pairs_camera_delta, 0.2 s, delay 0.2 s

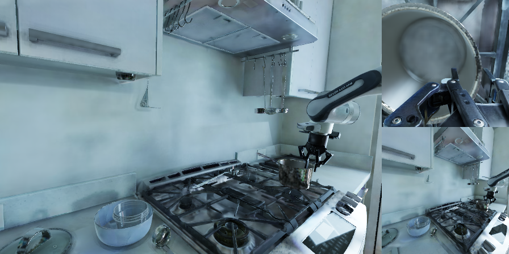R 553 187 883, -11 98 18, 63 21 -75, 34. Camera 401, 3 -99 -10

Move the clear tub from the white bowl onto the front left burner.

position x=-57 y=-44 z=-41 rotation rx=-0.5 ry=+2.0 rz=+0.7 grip=+1
